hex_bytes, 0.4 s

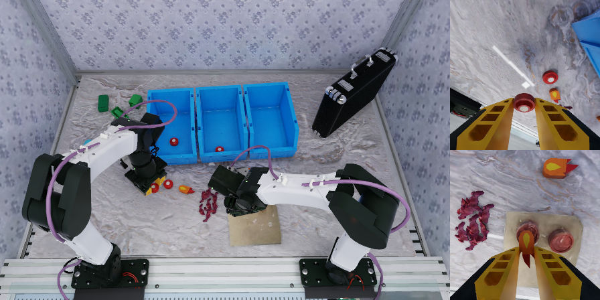R 50 891 348, -3 97 26, 98 -2 20, 21. L -212 862 395, 5 99 -13, 66 7 75, 29. Camera 934, 0 86 52, 100 0 0

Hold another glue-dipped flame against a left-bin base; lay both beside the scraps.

7BB83E7F8800800800FFF7F77F78147EE7FB7E0FEF
